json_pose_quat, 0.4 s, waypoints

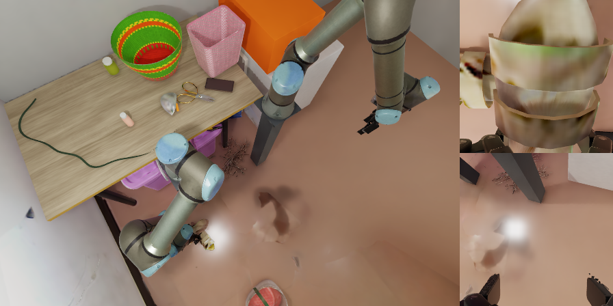R -307 -546 774, 11 26 -96, 32 -92 -22, 88. L -187 423 99, 12 -49 -86, 99 16 5, 68. Camera -349 259 1777, 28 -19 -94, -57 -82 0
{"right": {"position": [-0.307, -0.546, 0.774], "rotation": [0.123, -0.978, -0.153, -0.075], "gripper": 0.088}, "left": {"position": [-0.187, 0.423, 0.099], "rotation": [0.216, 0.631, 0.729, -0.152], "gripper": 0.068}}

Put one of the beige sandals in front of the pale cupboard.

{"right": {"rotation": [0.124, -0.978, -0.152, -0.075]}, "left": {"position": [-0.276, 0.381, 0.149], "rotation": [0.232, 0.739, 0.631, 0.039], "gripper": 0.028}}
